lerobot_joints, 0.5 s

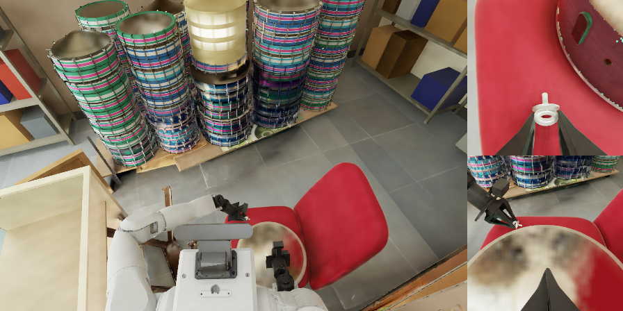R joints 50 -5 0 141 -3 -28 0, 327 -207 637, 89 8 -45, 9 -100 0, 0. L joints 59 27 -95 -74 35 8 42, 542 -78 482, -12 -70 -71, -99 17 0, 23. Camera -75 -58 1763, 65 3 -76, 1 -100 -3
{"right_j1.pos": 49.6, "right_j2.pos": -5.0, "right_j3.pos": -0.1, "right_j4.pos": 141.2, "right_j5.pos": -3.1, "right_j6.pos": -28.5, "right_j7.pos": -0.2, "right_grip.pos": 0, "left_j1.pos": 58.6, "left_j2.pos": 27.3, "left_j3.pos": -95.3, "left_j4.pos": -74.3, "left_j5.pos": 34.6, "left_j6.pos": 7.6, "left_j7.pos": 41.5, "left_grip.pos": 25}

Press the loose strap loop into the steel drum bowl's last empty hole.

{"right_j1.pos": 48.9, "right_j2.pos": -4.9, "right_j3.pos": 0.5, "right_j4.pos": 140.9, "right_j5.pos": -2.9, "right_j6.pos": -31.1, "right_j7.pos": -0.5, "right_grip.pos": 0, "left_j1.pos": 57.6, "left_j2.pos": 21.6, "left_j3.pos": -91.4, "left_j4.pos": -62.1, "left_j5.pos": 30.0, "left_j6.pos": -11.2, "left_j7.pos": 60.4, "left_grip.pos": 0}
